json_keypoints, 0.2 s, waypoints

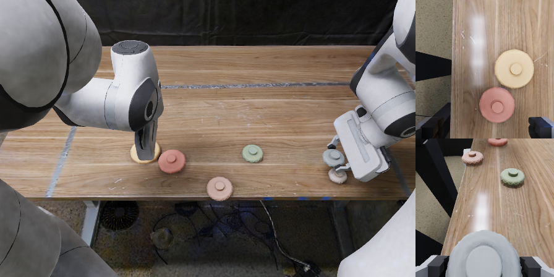R 375 -318 85, -2 57 -82, 100 1 -2, 62. L 394 192 158, -1 -1 -100, 100 1 -1, 77. Camera -98 54 781, 62 -1 -79, -2 -100 0
{"right": {"points": [377.9, -386.8, 183.2, 334.6, -318.3, 85.7, 416.2, -317.4, 84.2]}, "left": {"points": [395.1, 193.3, 277.7, 442.1, 193.2, 157.0, 345.0, 191.7, 158.3]}}

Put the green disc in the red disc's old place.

{"right": {"points": [349.1, -341.3, 191.5, 328.9, -272.4, 93.3, 369.4, -272.5, 93.2]}, "left": {"points": [385.2, 242.4, 292.5, 434.4, 241.6, 172.6, 336.4, 241.7, 172.4]}}
